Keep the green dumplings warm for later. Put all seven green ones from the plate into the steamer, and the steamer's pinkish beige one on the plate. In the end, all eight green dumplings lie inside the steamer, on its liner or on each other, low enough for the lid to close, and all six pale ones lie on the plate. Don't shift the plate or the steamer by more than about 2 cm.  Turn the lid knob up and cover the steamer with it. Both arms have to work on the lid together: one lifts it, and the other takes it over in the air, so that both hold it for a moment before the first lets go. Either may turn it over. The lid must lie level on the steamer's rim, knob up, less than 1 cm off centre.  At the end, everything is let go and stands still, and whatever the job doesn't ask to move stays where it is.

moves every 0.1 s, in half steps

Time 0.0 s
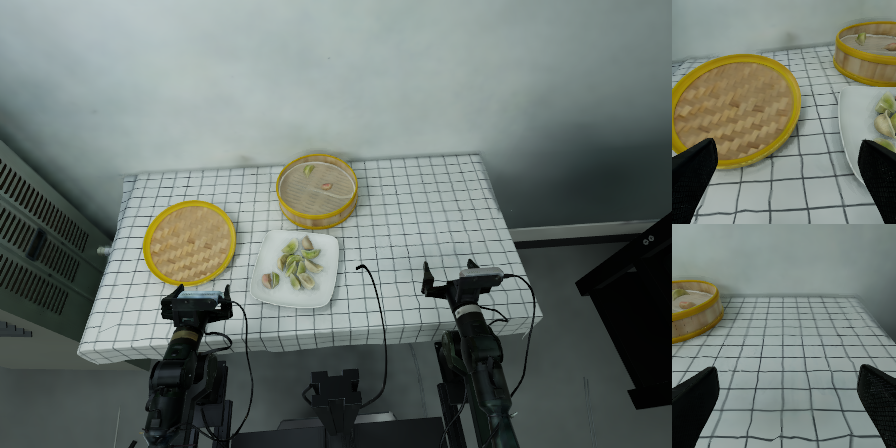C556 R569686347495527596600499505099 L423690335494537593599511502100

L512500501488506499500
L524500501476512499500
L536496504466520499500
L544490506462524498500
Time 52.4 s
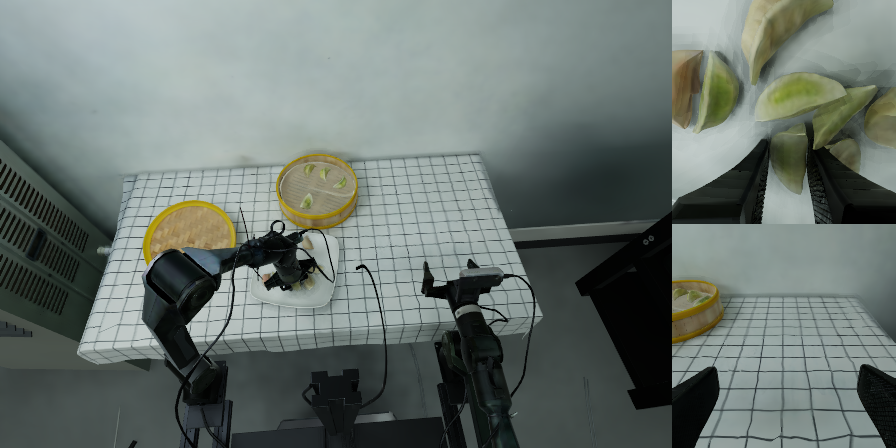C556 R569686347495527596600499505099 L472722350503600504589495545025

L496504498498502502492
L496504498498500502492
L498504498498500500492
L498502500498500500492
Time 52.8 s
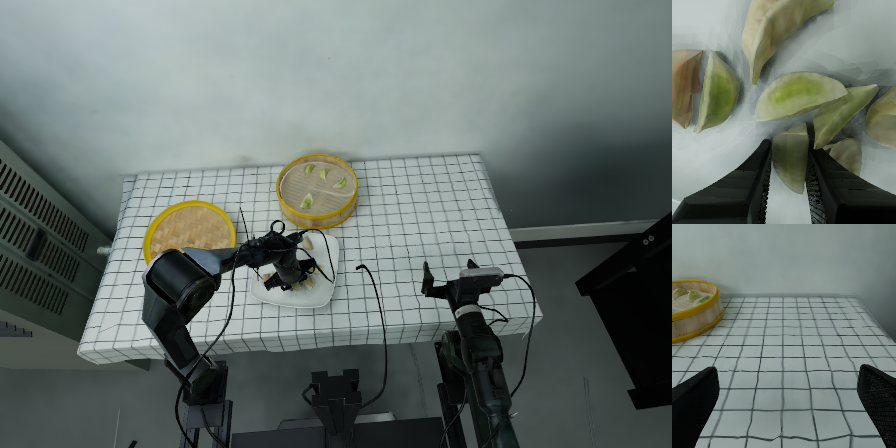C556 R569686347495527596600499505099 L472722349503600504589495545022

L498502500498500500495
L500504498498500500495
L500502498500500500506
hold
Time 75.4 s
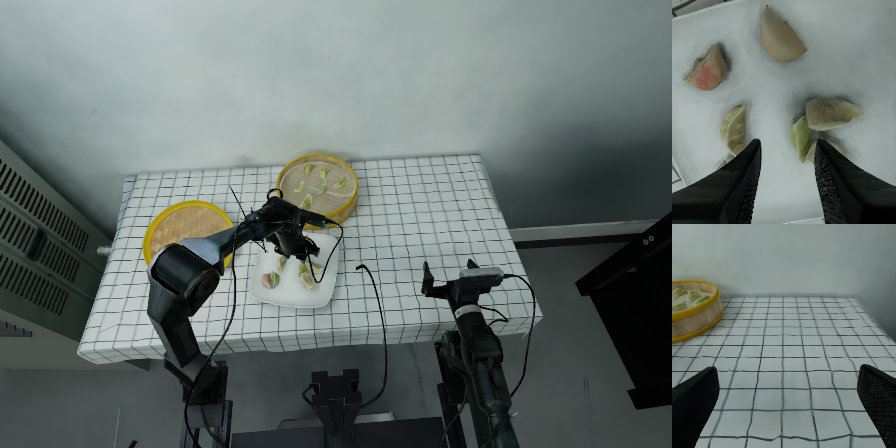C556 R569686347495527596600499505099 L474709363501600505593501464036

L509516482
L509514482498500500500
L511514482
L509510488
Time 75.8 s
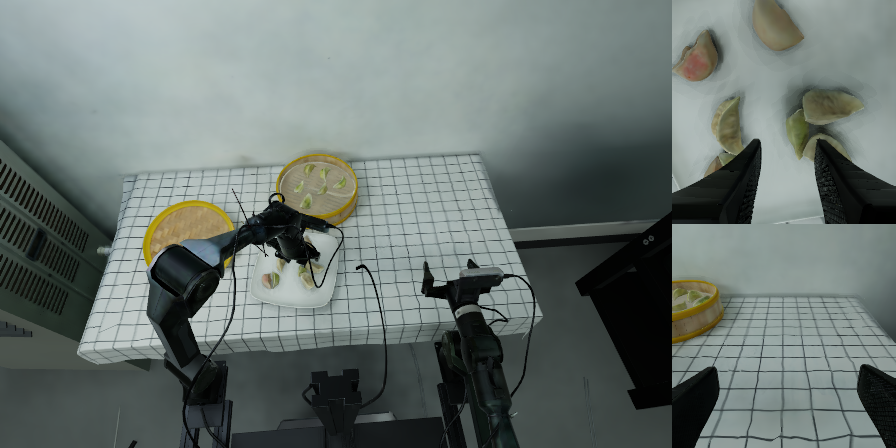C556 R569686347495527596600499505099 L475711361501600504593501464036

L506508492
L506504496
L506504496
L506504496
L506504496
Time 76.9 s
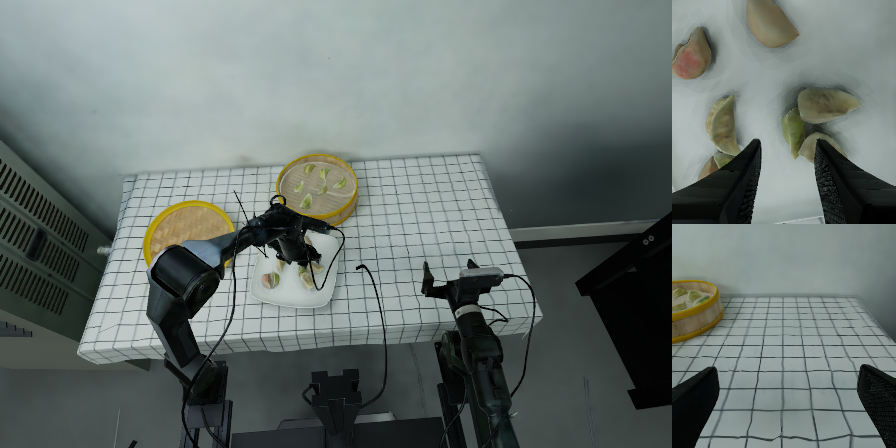C556 R569686347495527596600499505099 L475711360501600505593501464035

L502534500498498500495
L500532500498498500492
L500536500498498500495
L500534500
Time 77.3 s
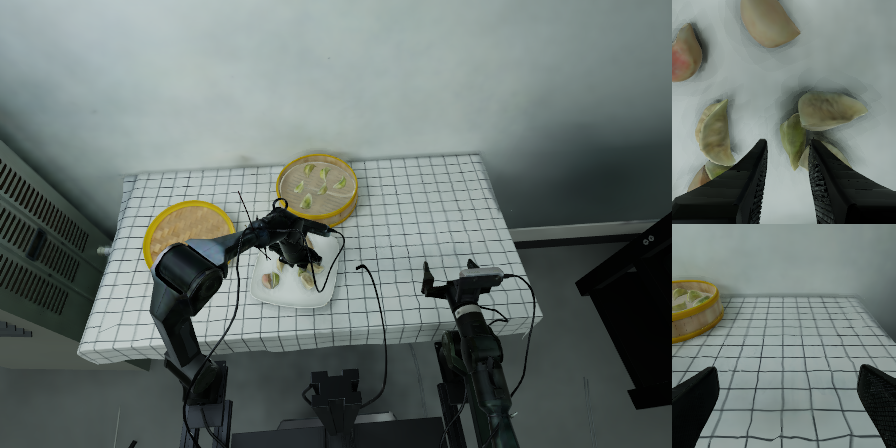C556 R569686347495527596600499505099 L476715360502600505594500465027

L500534500
L498526500
L498522500
L498522500
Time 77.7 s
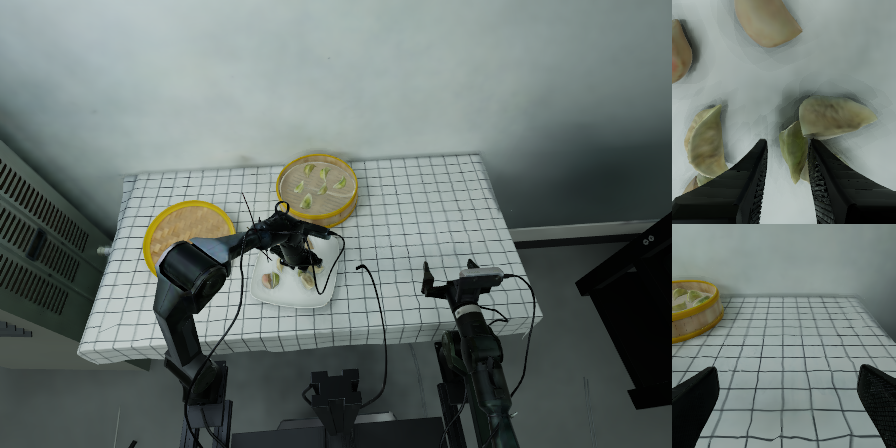C556 R569686347495527596600499505099 L476719360502600505594500465027

L498524500
L498526500
L498528500
L498524500
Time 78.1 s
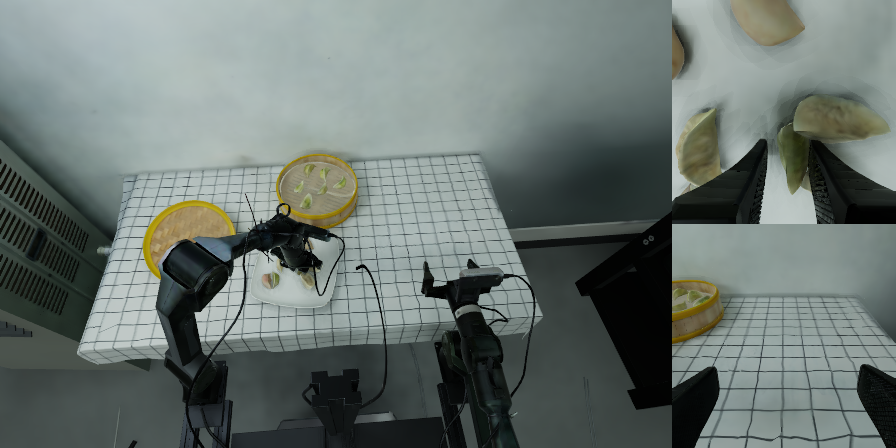C556 R569686347495527596600499505099 L476721361502600505594500465027

L498518500
L498512498
L496510498498502502495
L496510498498502502495
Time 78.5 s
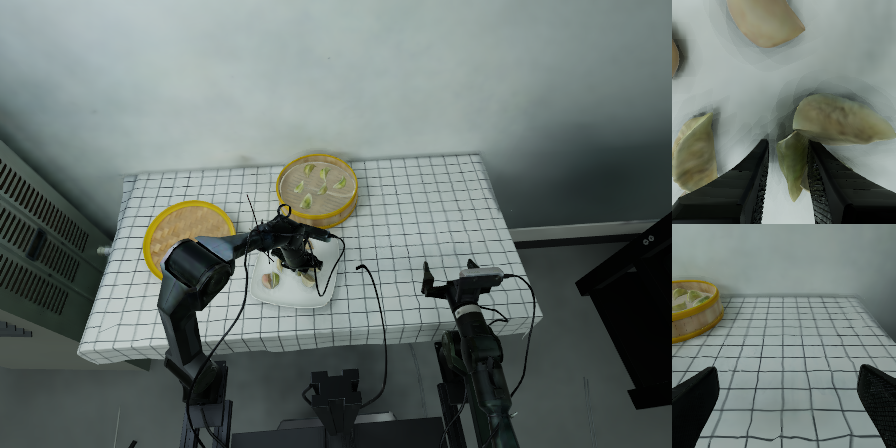C556 R569686347495527596600499505099 L476722361502600505594500465024

L498508498498502502492
L496506498498500502492
L496506500498500502492
L496506500498500502492
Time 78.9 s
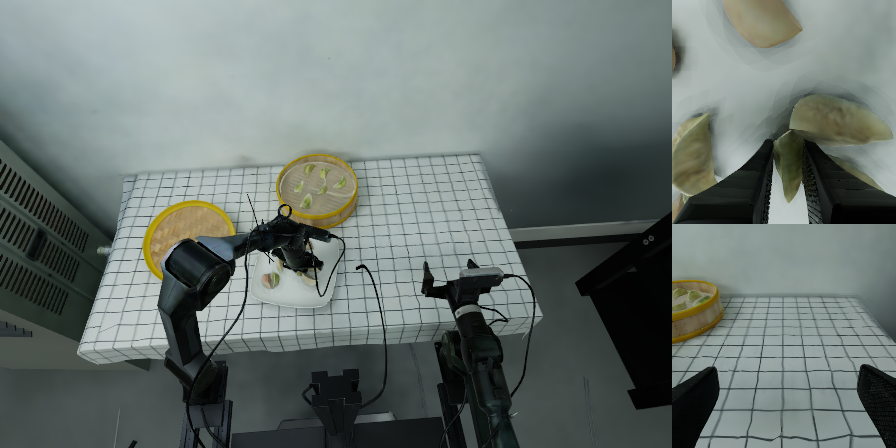C556 R569686347495527596600499505099 L476722361503600505594499465019

L496506498498502502495
L496504498498502502495
L496504498498500502506
L498504498
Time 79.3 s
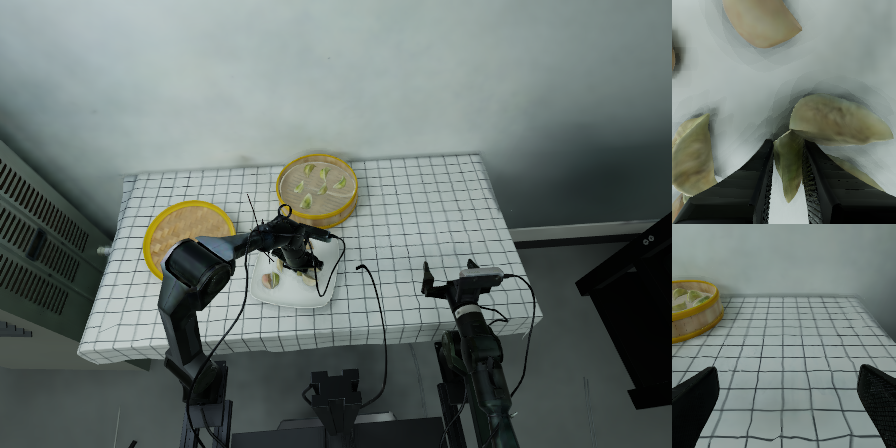C556 R569686347495527596600499505099 L476722361503600505594499465019

L498504500
hold
L498504500
L498504498
L498504498
L498504498
L498504498
L498504498
L498504498
L498504498
L498504498
L498482498
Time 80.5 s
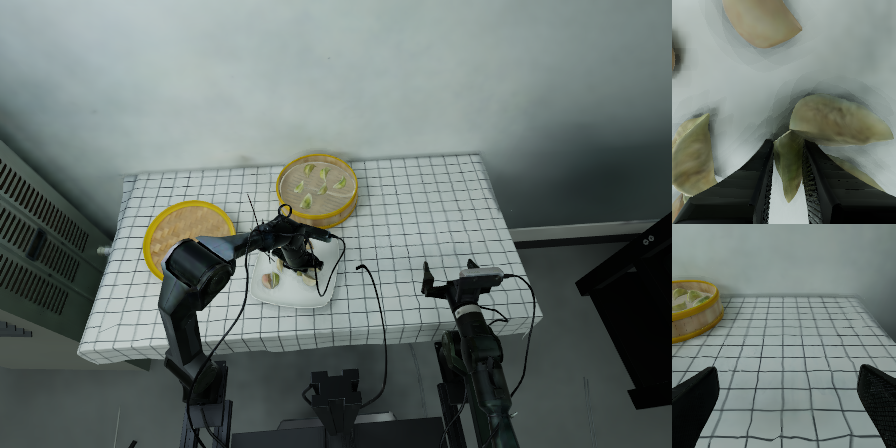C556 R569686347495527596600499505099 L476722361502600505594499465019

L498458498
L500434502504498498500
L504410508508496494500
L513394529517494489500
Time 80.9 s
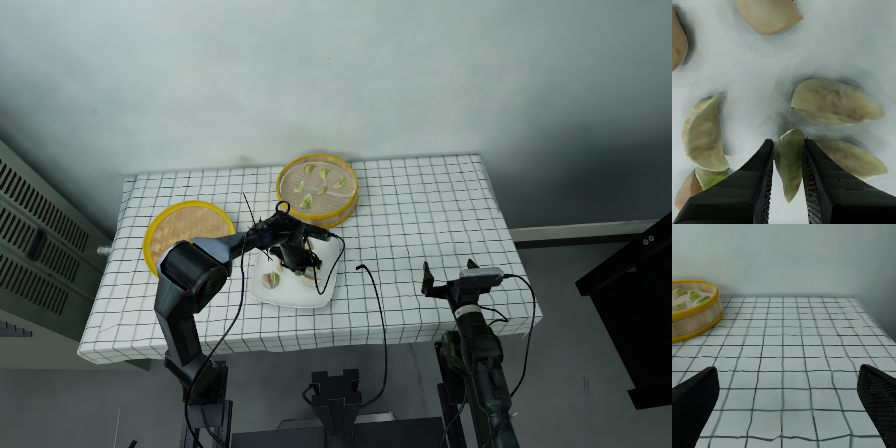C556 R569686347495527596600499505099 L475717359501600503594500465019

L518392541519492487500
L524402555521492485500
L527410565521490485500
L531422575521490485500
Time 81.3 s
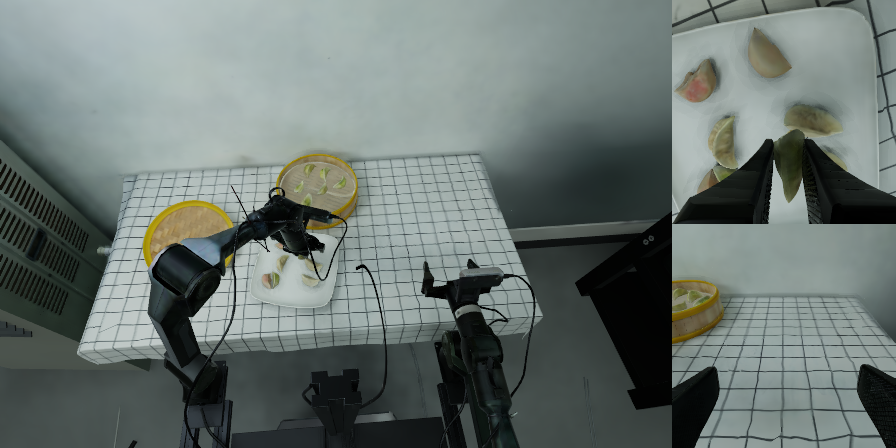C556 R569686347495527596600499505099 L479706367506599510595497468019

L533434580519490487500
L532452582517492489500
L532462582515492489500
L532466584515492489500
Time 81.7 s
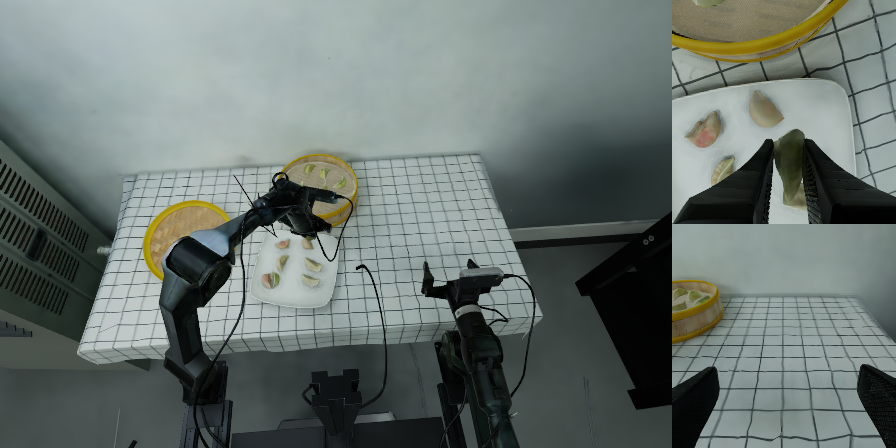C556 R569686347495527596600499505099 L484702378510598515595495470019

L532468584517492489500
L534468584517492489500
L534466584517492487500
L534466586515492487500
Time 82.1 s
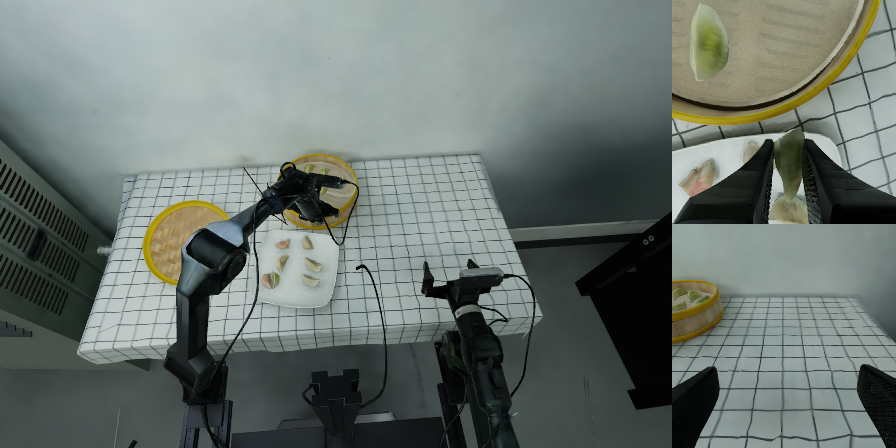C556 R569686347495527596600499505099 L489703392513597522596493472019

L532466586515494489500
L534468584515494489500
L535470580515494487500
L535478578515492487500
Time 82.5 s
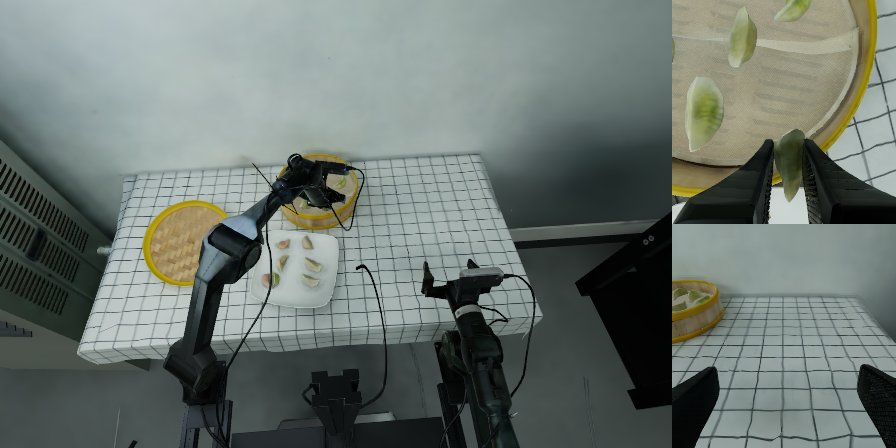C556 R569686347495527596600499505099 L495704406516595527596492474019

L535482578517492485500
L524478553513492489500
L520484543511492488500
L520486539511492488500
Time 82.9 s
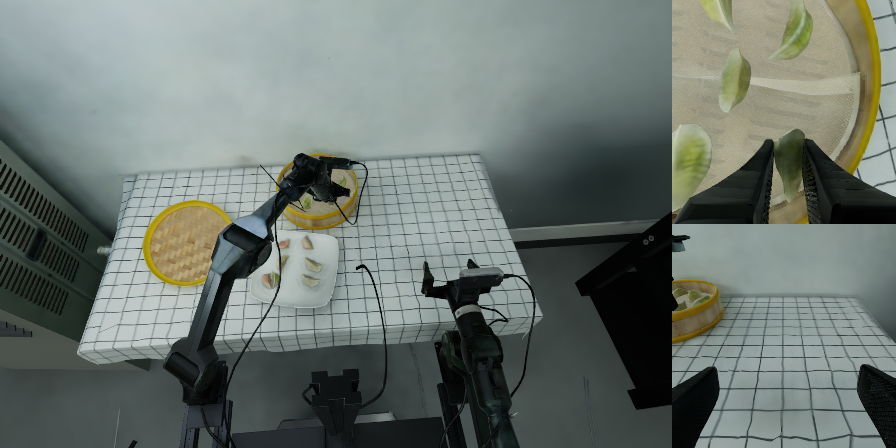C556 R569686347495527596600499505099 L498709413518594530596490476019

L520488541511492488500
L515480531510494490500
L511478525510494490500
L509476518510494490500
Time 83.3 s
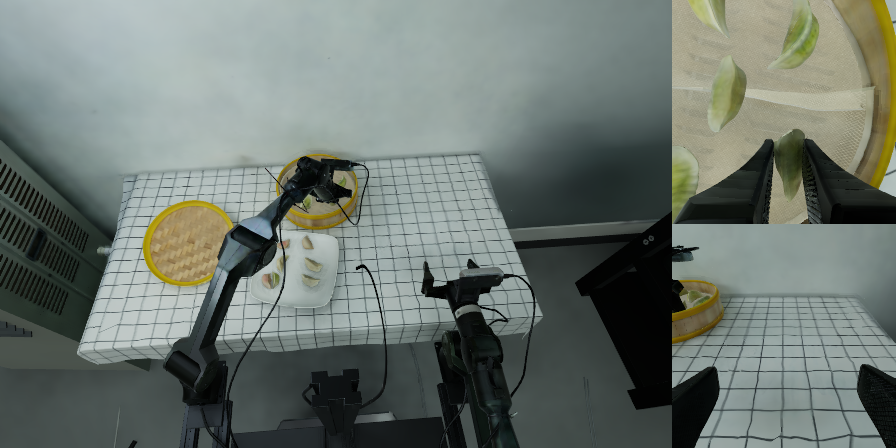C556 R569686347495527596600499505099 L499713416518594531597489477019

L509476520510494490500
L509480516508494490500
L507482514508496492500
L507482514508496492500
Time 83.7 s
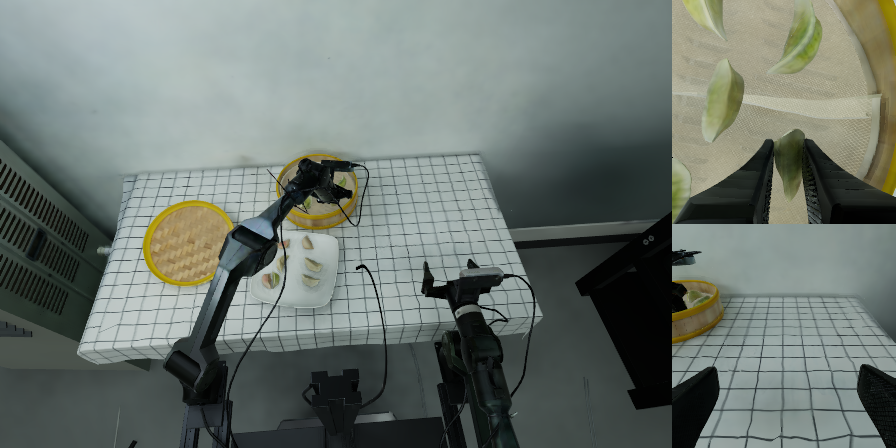C556 R569686347495527596600499505099 L500716417519593532597488478018

L507482514508496492500
L507484512506496492500
L506482510506496492514
L504482508504496494512
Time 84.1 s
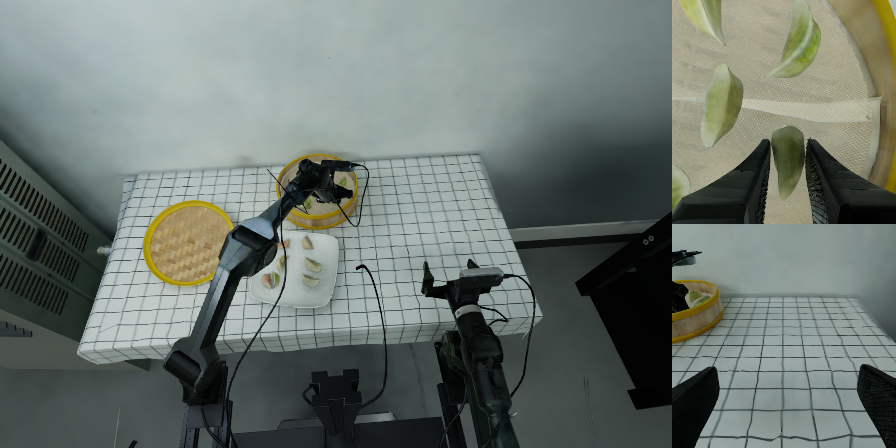C556 R569686347495527596600499505099 L500716418519592534597488478027

L504482508504496494507
L506478504504496494500
L508478504504496494500
L508478504504496494500
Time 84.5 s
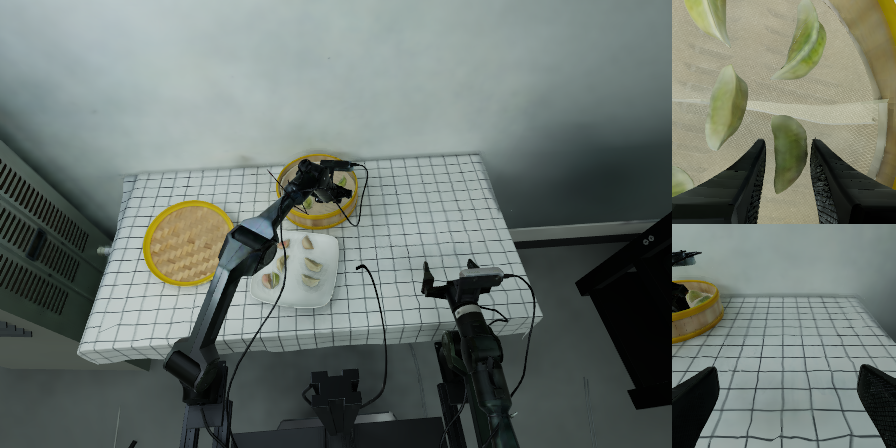C556 R569686347495527596600499505099 L500716419519592534597487479030

L506478504504498494500
L506480502
L506482502
L504482502
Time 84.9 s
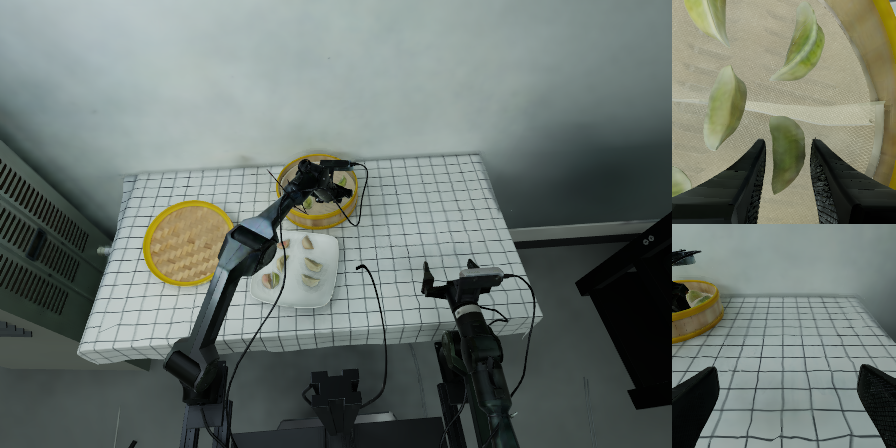C556 R569686347495527596600499505099 L500716419520592535597486480030

L502484502
L502488502
L500492502
hold
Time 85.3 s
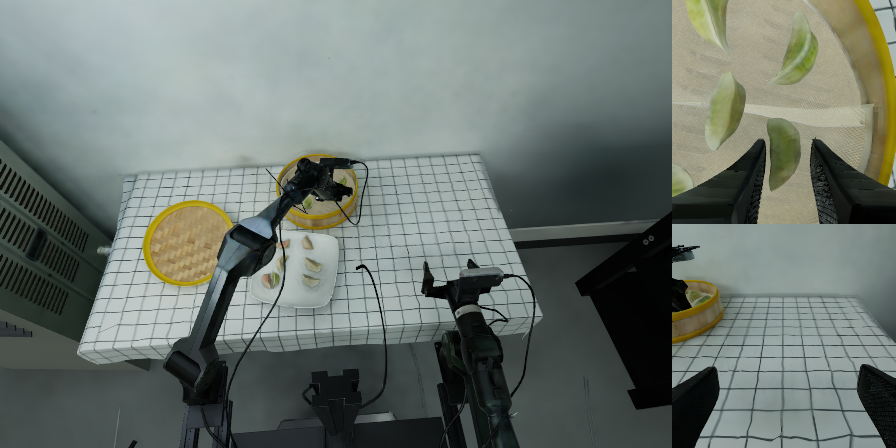C556 R569686347495527596600499505099 L501714419521591536597485480030

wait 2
L498478498
L496454494
L491432486498496502500
L487416479498494500500
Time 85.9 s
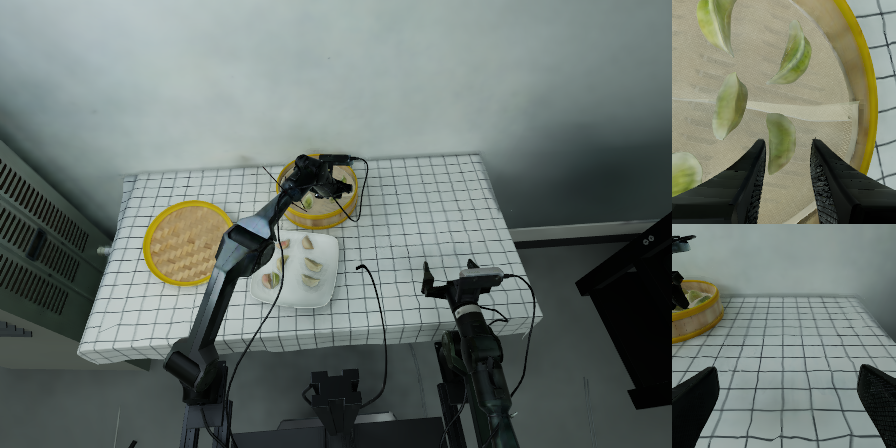C556 R569686347495527596600499505099 L500708418521591535597485481030

L477420467496490502500
L468430455494490504500
L459454440488490507500
L451474432484490509500
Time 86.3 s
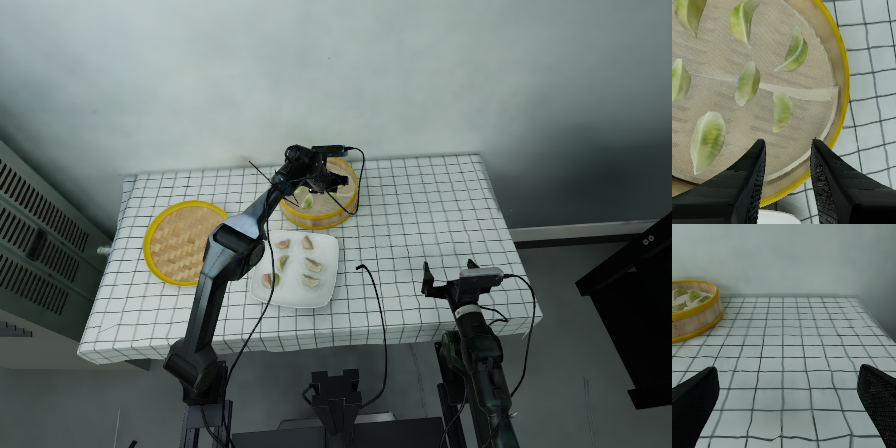C556 R569686347495527596600499505099 L497696412520592535598484486030

L447492428484490509500
L447500426486492509500
L447504426486492509500
L449504430488492509500
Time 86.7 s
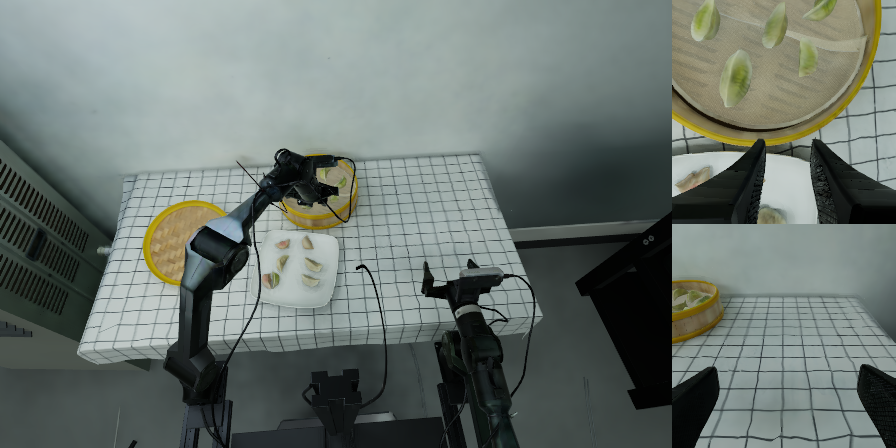C556 R569686347495527596600499505099 L488694398514596525599487492030

L451506432490492508500
L451510432490492508500
L451514432490492508500
L449518432488492507500
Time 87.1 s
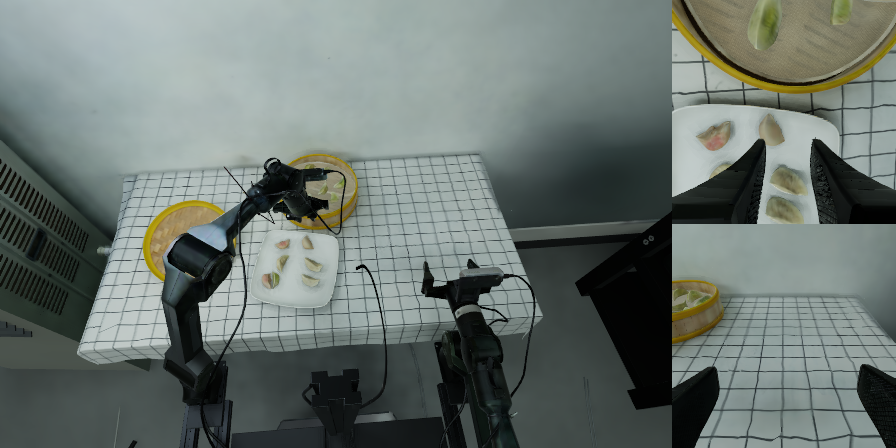C556 R569686347495527596600499505099 L481695385510598519599490497030

L449524434490492508500
L449528436490490508500
L451532438490490508500
L451534438490490508500
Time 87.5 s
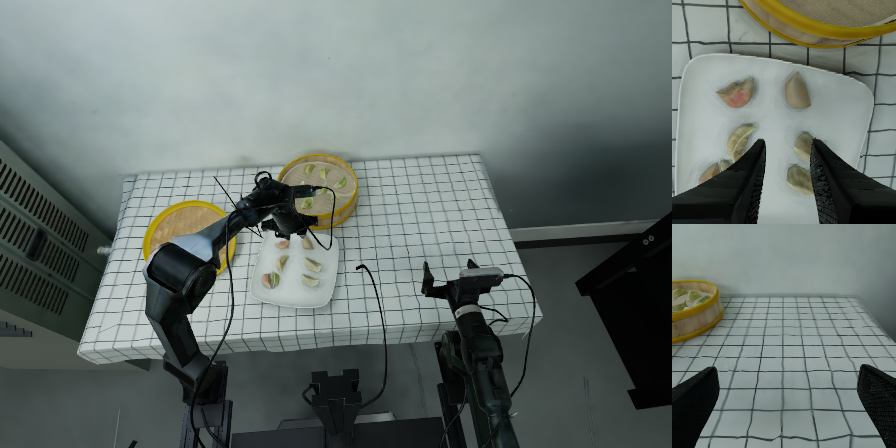C556 R569686347495527596600499505099 L473699374507599513600493503030

L451538440492492508505
L451542440492492506505
L466530462496494506500
L469528469496494504500
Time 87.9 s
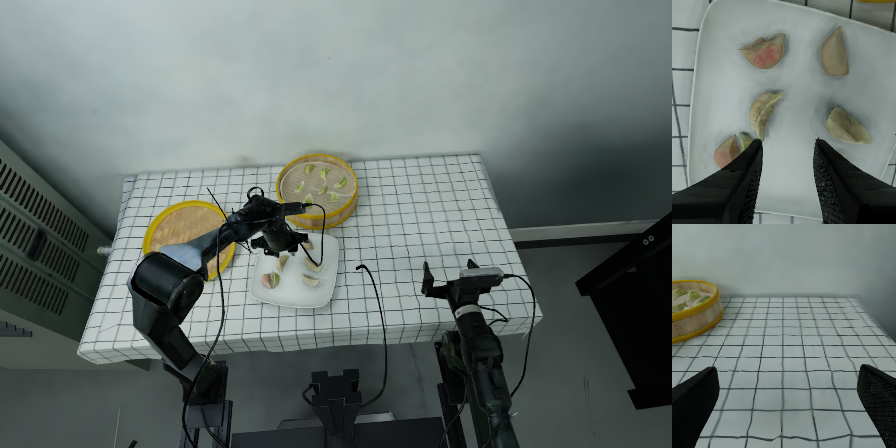C556 R569686347495527596600499505099 L467705364504599509600496507034

L471526469496494504500
L469526467494496506500
L477518477496496504500
L481516481496496504500
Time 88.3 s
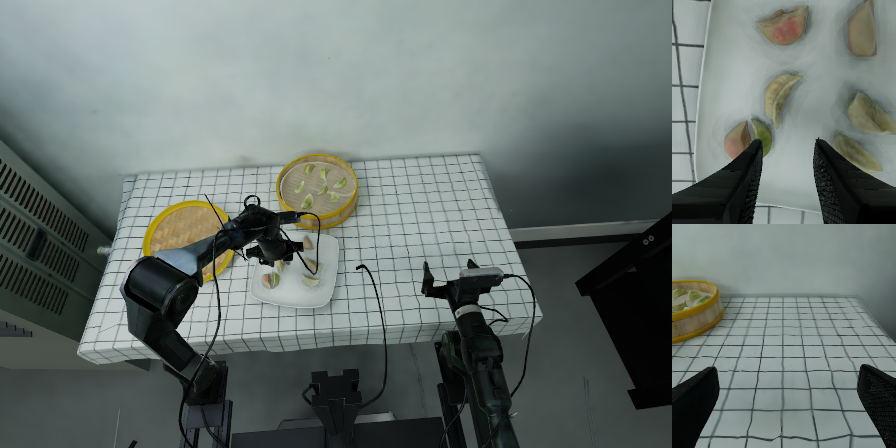C556 R569686347495527596600499505099 L464708359502600507600497509034

L481514483
L481516481
L483514483496498504500
L485512487
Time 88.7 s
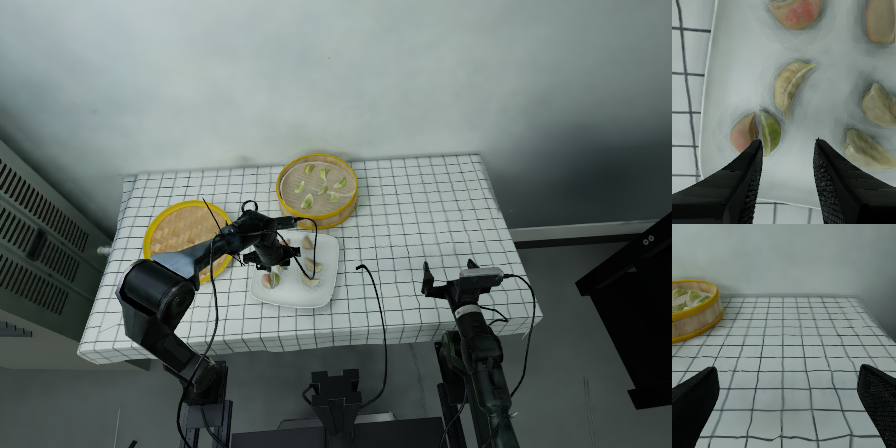C556 R569686347495527596600499505099 L462709356502600506599498510034

L485512487
L485512487496496504500
L485512487
L488510491
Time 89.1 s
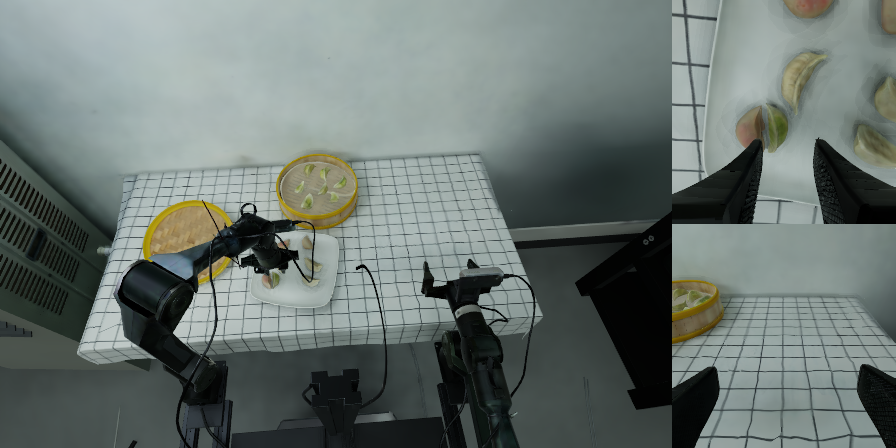C556 R569686347495527596600499505099 L460711354501600505599499511034

L490506496
L494504500
L494504500
L494504500
L494504500
L494502500
L496502500
L496502498
L498502498
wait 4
L498518500500502500495
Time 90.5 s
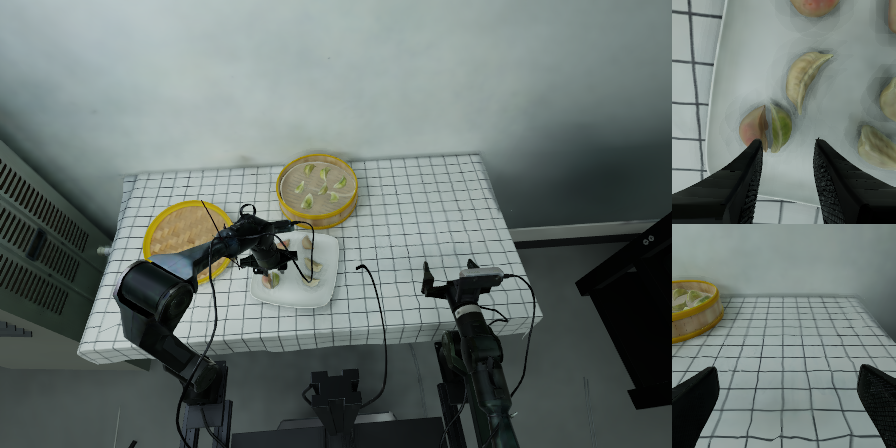C556 R569686347495527596600499505099 L459711354500600505599499512034

L500534500500502500495
L500530502500502500492
L502532506500502500493
L504530506
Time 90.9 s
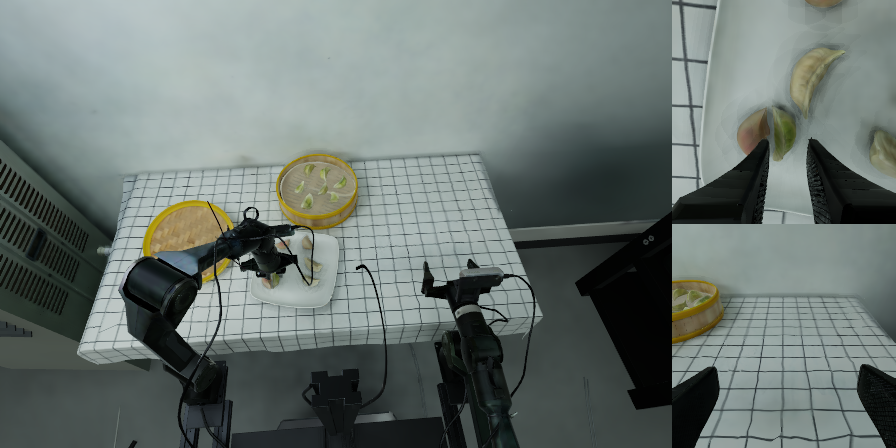C556 R569686347495527596600499505099 L459716354500600504599500512024

L502530506
L502522504
L502518504
L502518504
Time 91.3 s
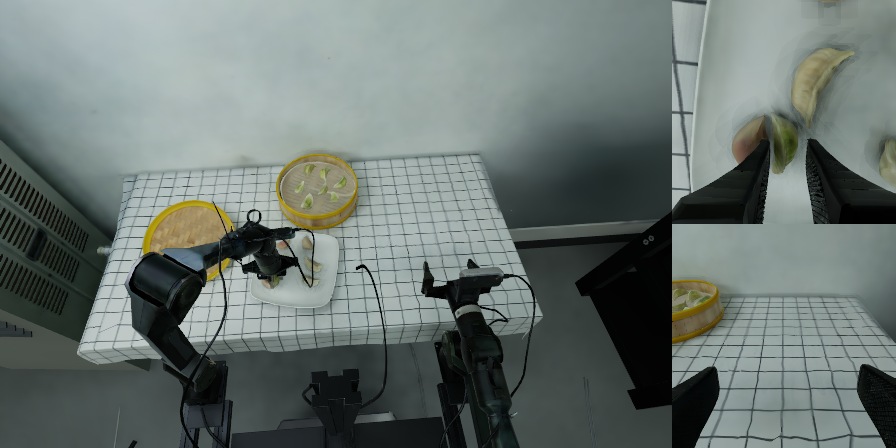C556 R569686347495527596600499505099 L459719354499600504599500512024

L502520504
L502520504
L504520504
L504516504
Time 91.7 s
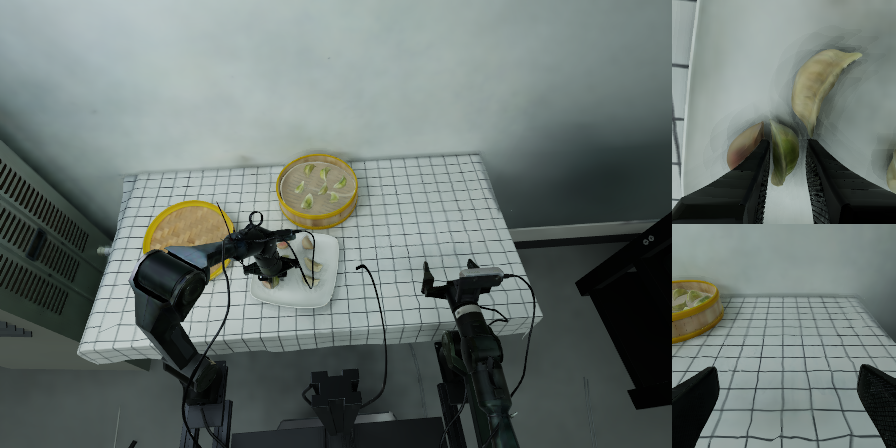C556 R569686347495527596600499505099 L459722354499600504599500512024

L502512502
L502510502
L502510502502500498495
L502510502502500498495
L504510502502502498492
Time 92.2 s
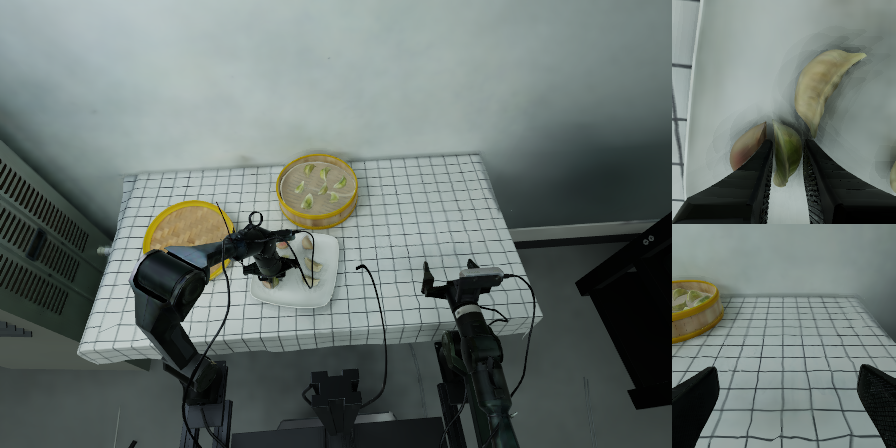C556 R569686347495527596600499505099 L458722354499600504599500512020

L506510502502502498492
L506510504502502498493
L506510504502502498494
L506510502500502498495
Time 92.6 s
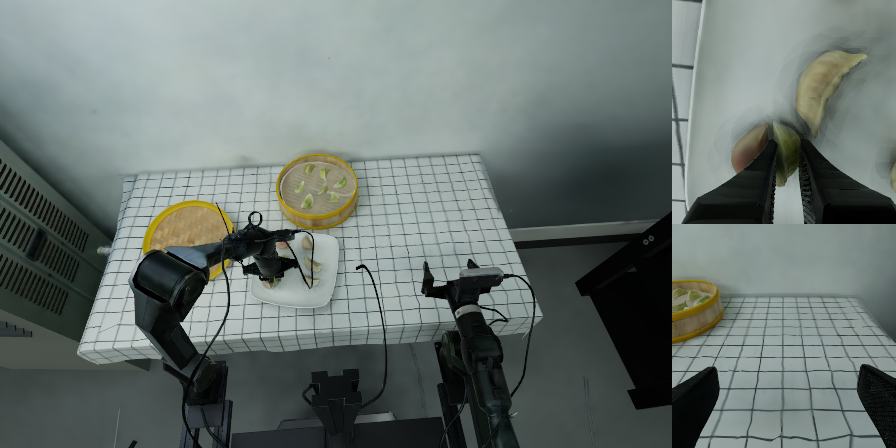C556 R569686347495527596600499505099 L458722354499600504599500512014

L506510502500502498495
L504510502500502498495
L504508502502500498506
L506508502
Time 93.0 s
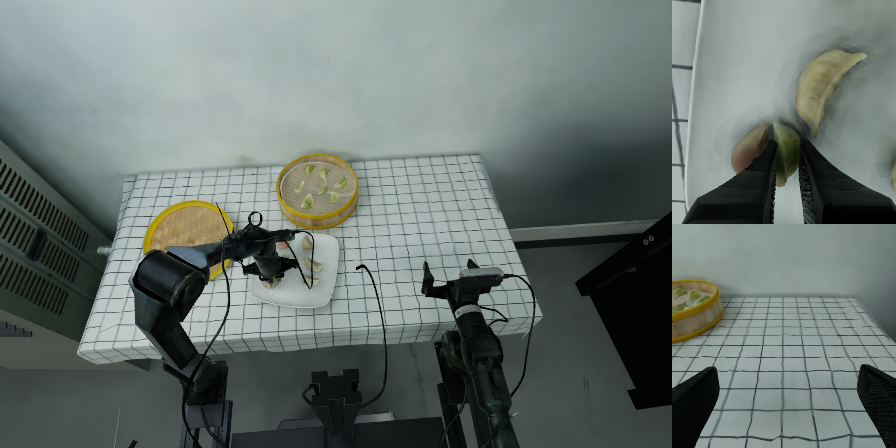C556 R569686347495527596600499505099 L458722354499600504599500512014

L506508502
L504508502
L504508504
L504508502
L504508502
L504508502
L504508502
L504508504
L504508504
L504508502
L504508502
L504486502
L504462502
L504436500502502498500
L504412500504504496500
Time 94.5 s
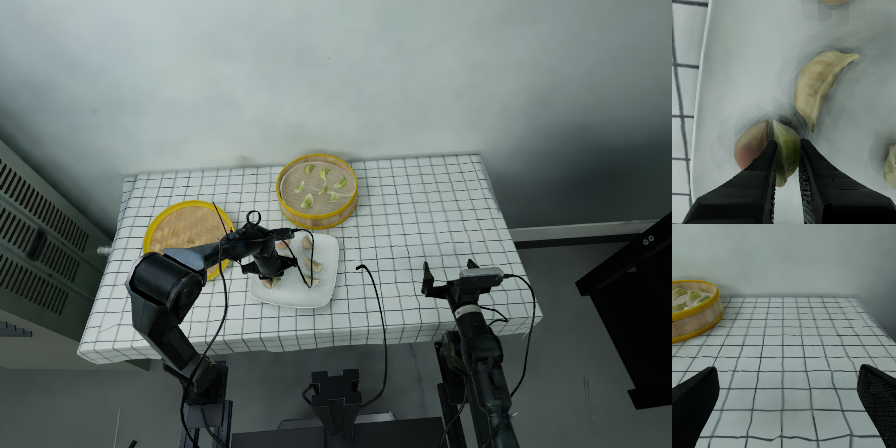C556 R569686347495527596600499505099 L458718354500600505599500512014

L504398502506506496500
L504396502506508496500
L509406514506508496500
L517414529508508496500
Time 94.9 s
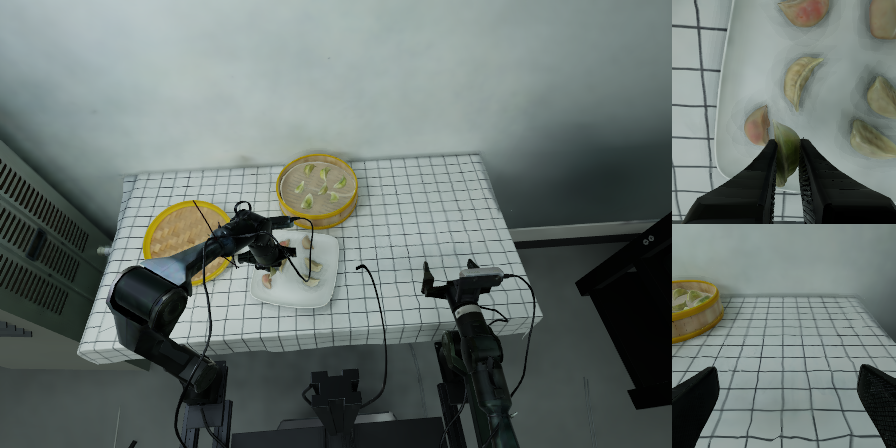C556 R569686347495527596600499505099 L460705356501600507600498508014

L526438549508508496500
L531458563508508496500
L535476572508508496500
L535484576506508496500
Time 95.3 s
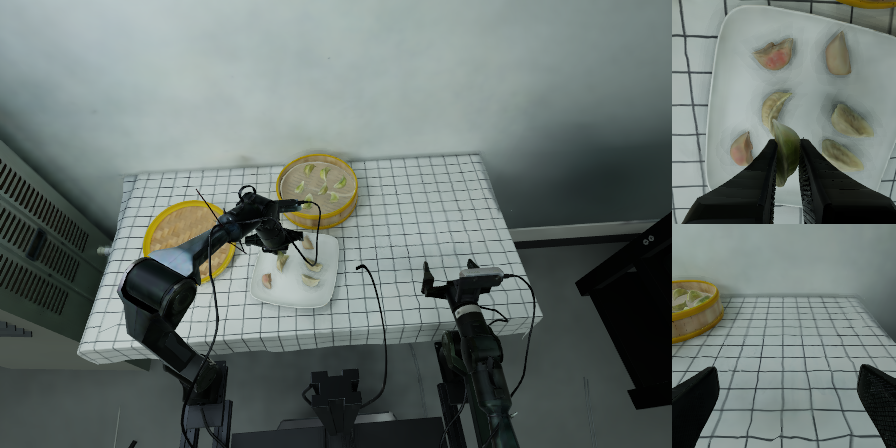C556 R569686347495527596600499505099 L465700366504599512600496504014

L535484576506506496500
L537484578508506496500
L537484576508506496500
L537482574506506496500
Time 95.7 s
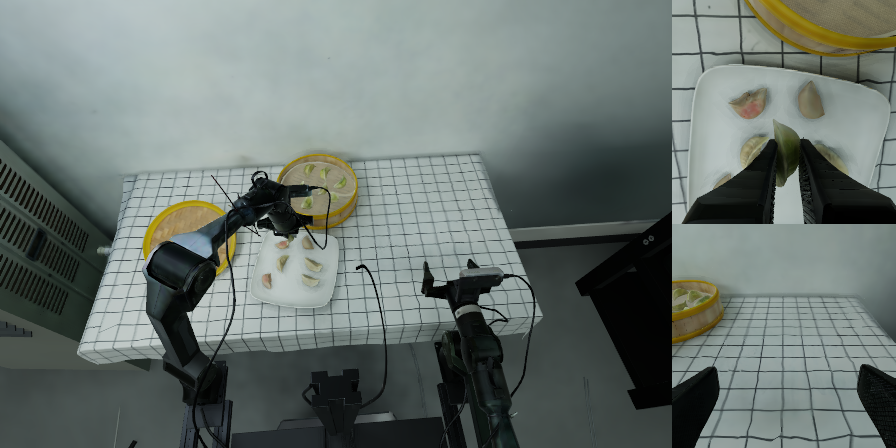C556 R569686347495527596600499505099 L471701379506599516600494500014

L535482576506506496500
L535480576506506496500
L535480574508506496500
L535480574508506496500
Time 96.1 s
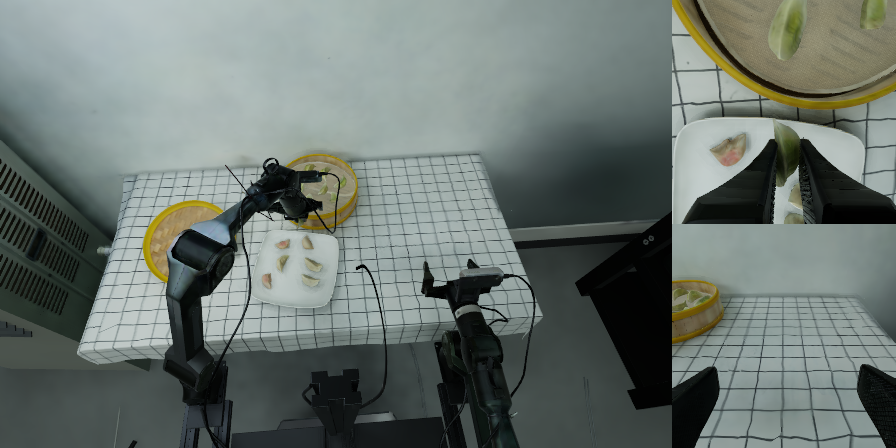C556 R569686347495527596600499505099 L478701392508598519600493496014

L537480574506506496500
L535480574506506496500
L533488570506508496500
L533494568506508496500
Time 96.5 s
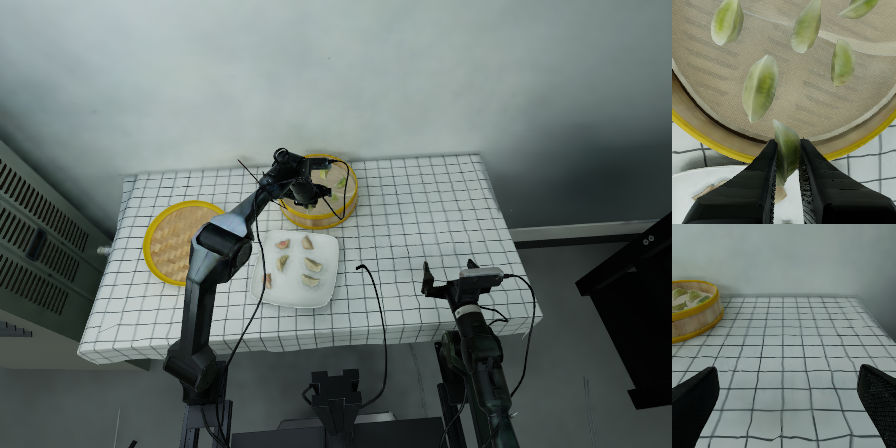C556 R569686347495527596600499505099 L484702405510597523599492493014

L524514547504508498500
L513526527500506498500
L505528512498506500500
L505510512
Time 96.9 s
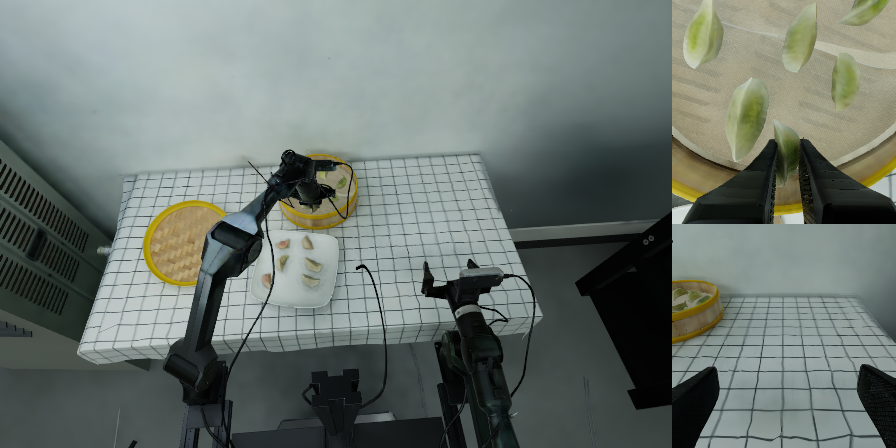C556 R569686347495527596600499505099 L486709408510597521599492490014

L505500512504504496500
L506496510506502496500
L504498510506502496500
L502502506
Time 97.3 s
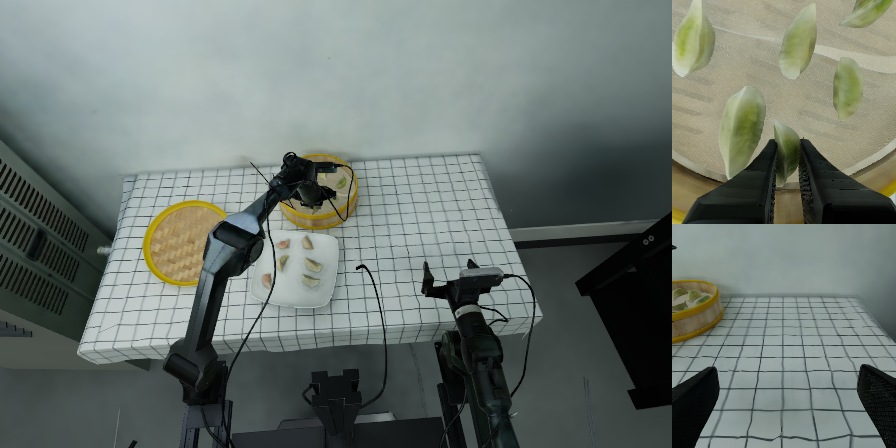C556 R569686347495527596600499505099 L486712410510597522599492488014

L502504502
L502504502
L502504502
L502502502
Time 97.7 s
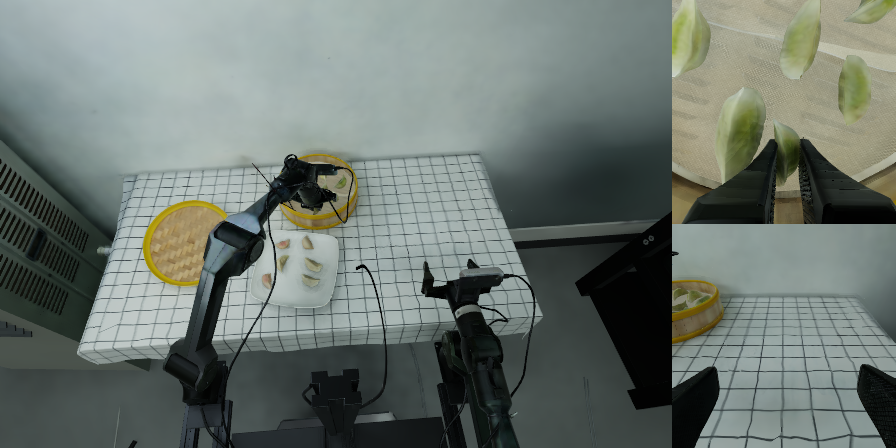C556 R569686347495527596600499505099 L486714410510597522599492488014

L502498502500502498514
L502498502500502498512
L502496500500502498507
L500488502
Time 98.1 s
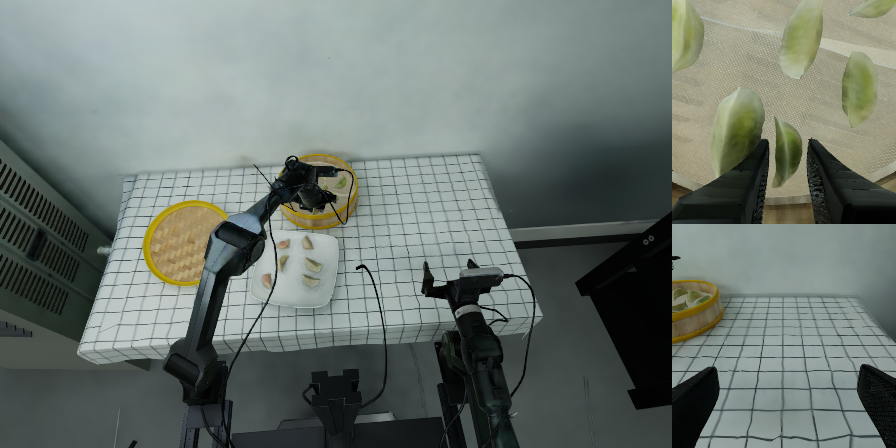C556 R569686347495527596600499505099 L487716410511597522599492487025

L500484502
L500484502
L500484502
L500486502
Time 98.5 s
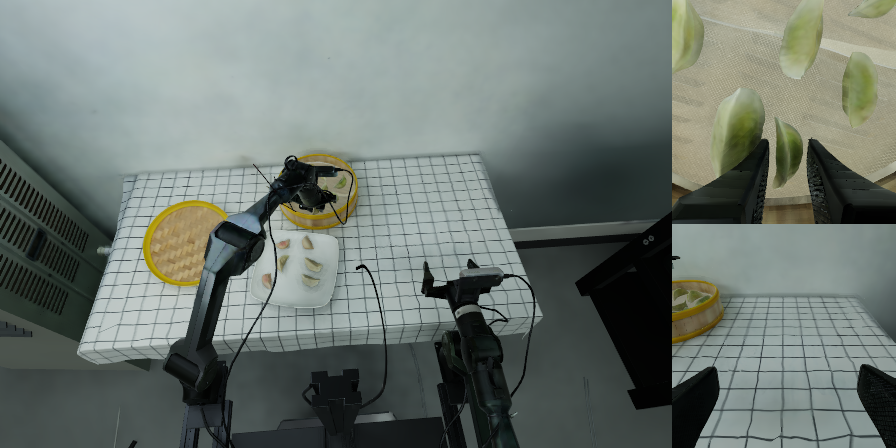C556 R569686347495527596600499505099 L486716410511597521599492487025

L500486502
L502488500
L502490500
L502494500
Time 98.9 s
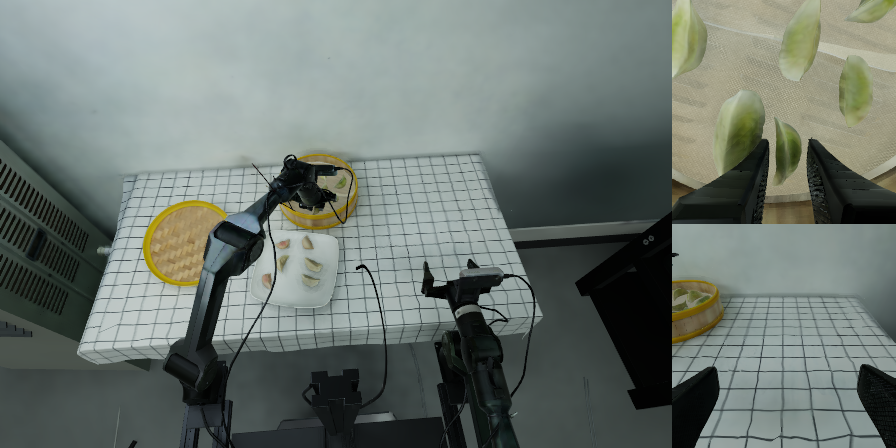C556 R569686347495527596600499505099 L486715410512597522599491487025

hold
hold
hold
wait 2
L500478498
